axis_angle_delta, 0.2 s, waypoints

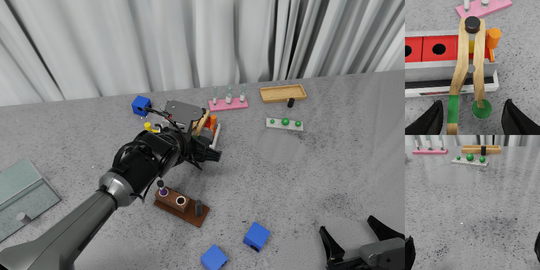R 179 -283 55, 97 6 -25, 7 -100 3, 100. L 414 19 103, 65 -35 -67, -45 -89 2, 51. Camera 8 50 657, 60 -8 -80, -14 -99 0

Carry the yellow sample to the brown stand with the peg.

right position: 0.0 0.0 0.0; rotation: -0.97 0.12 -0.19 0.1
left position: -0.3 0.3 0.2; rotation: -0.42 -0.90 -0.14 0.8; gripper: 5.2
